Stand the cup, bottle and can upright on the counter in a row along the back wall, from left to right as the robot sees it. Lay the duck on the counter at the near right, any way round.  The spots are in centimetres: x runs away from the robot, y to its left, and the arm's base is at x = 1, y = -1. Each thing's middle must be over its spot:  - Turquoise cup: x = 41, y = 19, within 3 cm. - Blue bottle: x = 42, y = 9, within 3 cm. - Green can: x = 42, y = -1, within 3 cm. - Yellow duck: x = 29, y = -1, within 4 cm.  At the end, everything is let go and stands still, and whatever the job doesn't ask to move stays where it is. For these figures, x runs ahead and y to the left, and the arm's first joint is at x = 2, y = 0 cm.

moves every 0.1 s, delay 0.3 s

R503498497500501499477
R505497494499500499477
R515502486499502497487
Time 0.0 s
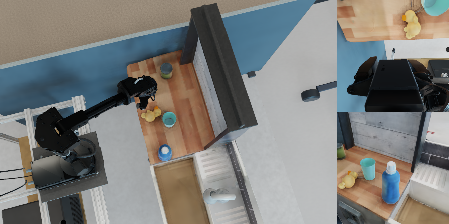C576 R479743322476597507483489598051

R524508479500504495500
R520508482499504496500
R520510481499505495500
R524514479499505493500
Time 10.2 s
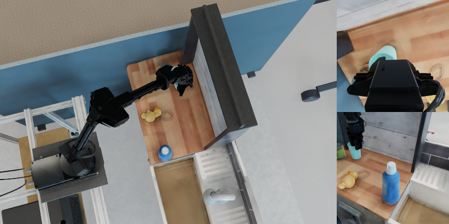C576 R514761340500600509500491600023

R476495518499500497515
R474499520498500497500
R472500521497503495500
R471500521497502495500
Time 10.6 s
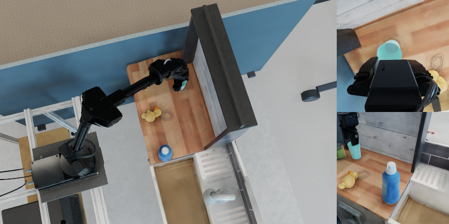C576 R508757344504600507504493600050

R480499515
R484500513499499498500
R485502511498502497500
R486503510499502498500
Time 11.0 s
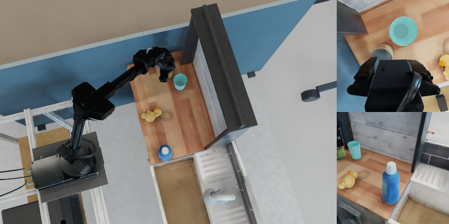C576 R498758351510599503508496600050

R485503511499500499500
R489503507
R494505504499500499500
R499506502
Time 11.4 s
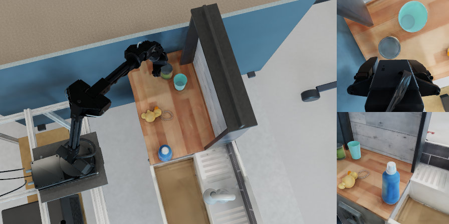C576 R494757355514599501512497599050

R500506502
R500509501498501500500
R500508501
R499507501
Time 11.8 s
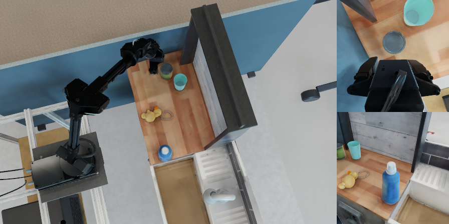C576 R493759356515599501512497599050

R500503501
hold
hold
hold
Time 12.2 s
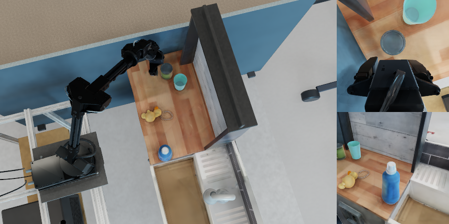C576 R493762356515599499513499599050

R503500500
R506502499
R510505498
R513508497
R514509497
R516510495
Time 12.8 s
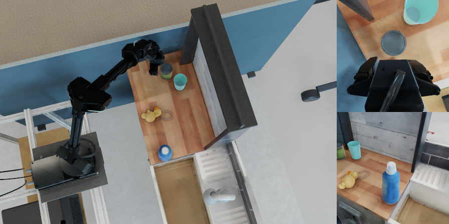C576 R493763357515599499513499599050

R516510495
R516509495
R513507496
R510505496
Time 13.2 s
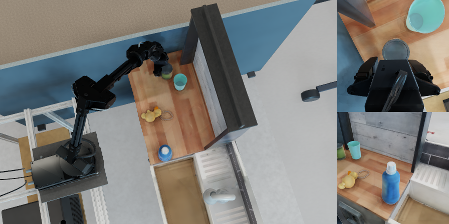C576 R498766357515599499513499599050

R507503496
R505501497
R504500498501501499460
R504500499501501499460
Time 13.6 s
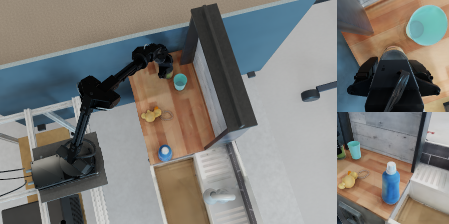C576 R501769356515599499513499599050

R503500498500501500460
R502500497500501501460
R502500497500501500460
R502497497
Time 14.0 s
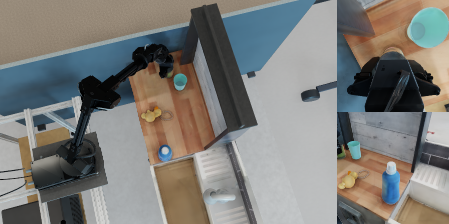C576 R501769356516599500512498599043

R502493498
R501486499
R499481499
R500482501
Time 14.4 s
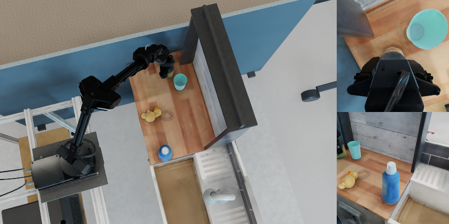C576 R502769356516599500513498599043

R501484503
R499491501
R499495501
R500496500
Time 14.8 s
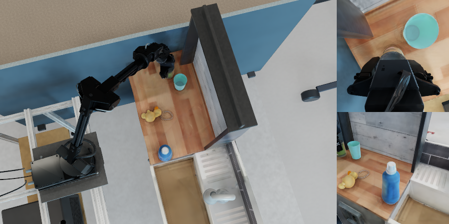C576 R502765355516599498513499599043

R499497500
R499496501
R499496500
R500497500
hold
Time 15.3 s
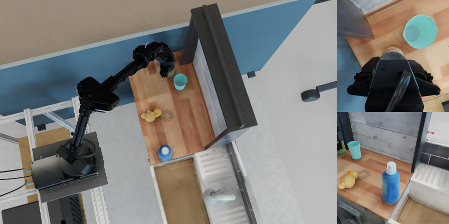C576 R502764355516599498513500599043

hold
hold
R499494500
R500489501
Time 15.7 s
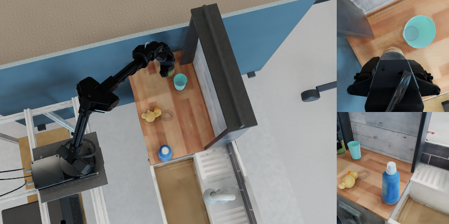C576 R502763355516599498513499599043

R502475498
R502465494500501500490
R505460484501502500490
R508460475502503499490
R510474467501504500490
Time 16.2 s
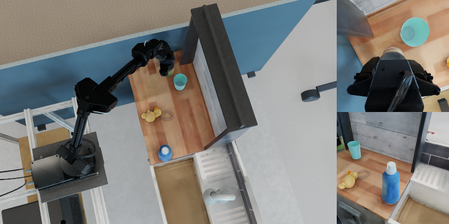C576 R502755354516599496513502599043

R510488463501503500490
R509496464500503501490
R510498465501504500490
R513498466502503499490
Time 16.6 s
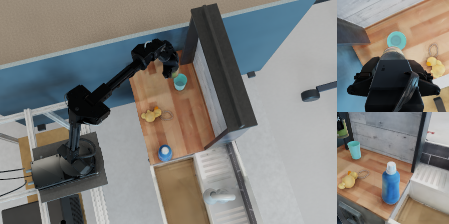C576 R505743342517599497514501599043

R513500464501503500490
R509500477501503500490
R511500477501503500490
R514502473
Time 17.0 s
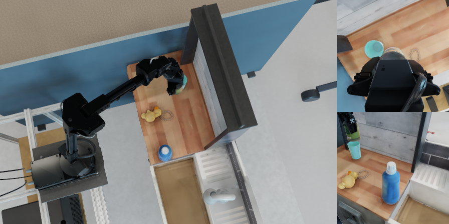C576 R510742329517599496516501599043

R517502466501504500490
R513502476501504499490
R514502478501503499490
R517503474501502500490
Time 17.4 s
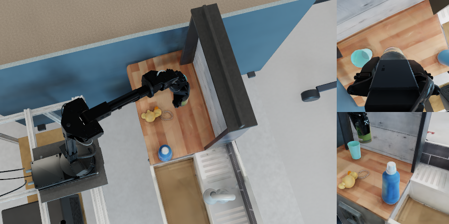C576 R514742319516599496518501598043

R520503470501503500490
R521511469501504500490
R522518471501504499490
R518520476501504500490
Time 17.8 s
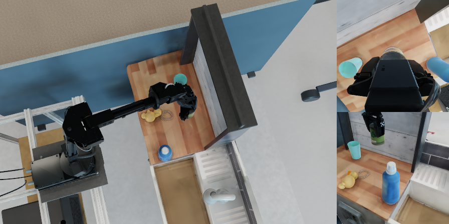C576 R520742309516599495520501598043

R513528482501503501490
R510534487501502500490
R507536490
R503526493500502502490
